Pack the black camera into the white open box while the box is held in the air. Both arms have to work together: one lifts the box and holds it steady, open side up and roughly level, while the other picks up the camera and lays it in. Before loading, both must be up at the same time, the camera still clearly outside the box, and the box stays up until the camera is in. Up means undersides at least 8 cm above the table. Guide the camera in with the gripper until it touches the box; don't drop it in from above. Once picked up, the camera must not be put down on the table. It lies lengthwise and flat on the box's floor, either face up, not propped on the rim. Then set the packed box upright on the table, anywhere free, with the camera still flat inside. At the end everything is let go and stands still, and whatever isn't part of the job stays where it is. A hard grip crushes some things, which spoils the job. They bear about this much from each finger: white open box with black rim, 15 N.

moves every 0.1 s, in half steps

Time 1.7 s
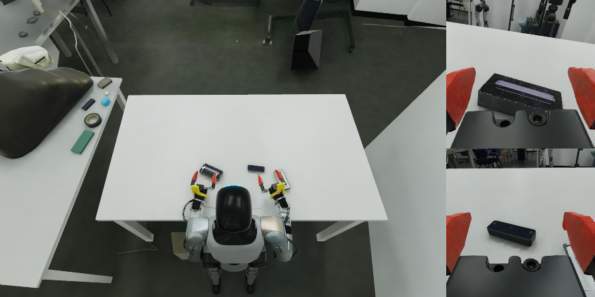C560 R557768371468497595594509532087e563769282 L479771372523491597595479476087e469776284

R507500497497500498488 L517500503496508502485
R512500496493500496488 L532502508491516506485
R524500491485502493493 L557502514485528512493
R530500490484502492500 L570502516482534514500
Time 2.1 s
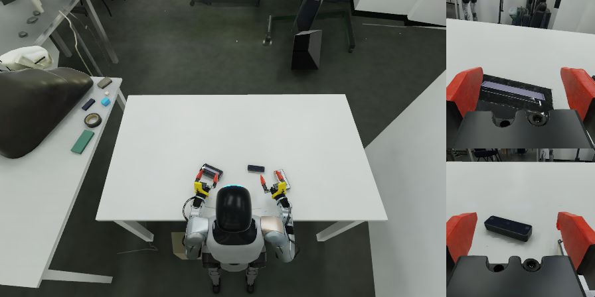C560 R559769371468504595594508532075e566768281 L485771374534497594593482466073e467776287

R533502488481502493500 L578506515481538516500
R535504489481504493500 L579508514478540517500
R535506489481504493500 L579512514479540518500
R533508488482502491500 L579514514481540519500
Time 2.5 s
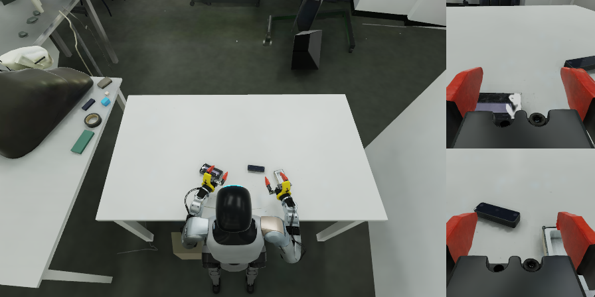C560 R564770369469516594595506530075e571765280 L499771378555511583584488447073e463776299

R536510487482502491500 L577520513483540520500
R536510487482502491500 L574526513481540523500
R536512487481504493500 L573528512482538524500
R536514487479504492500 L573528512484538523500
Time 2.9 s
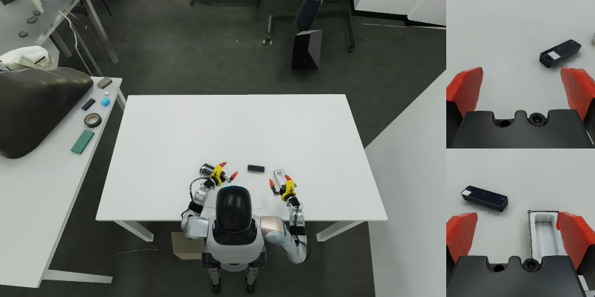C560 R570772367471528591596505529075e575761279 L513773381571526566569494428073e463773313

R536518487480502490500 L570530513485538524500
R536520487482502491500 L566532515487538525500
R535524489484504492500 L560532516490536524500
R532522490484504495500 L552528516493530522500
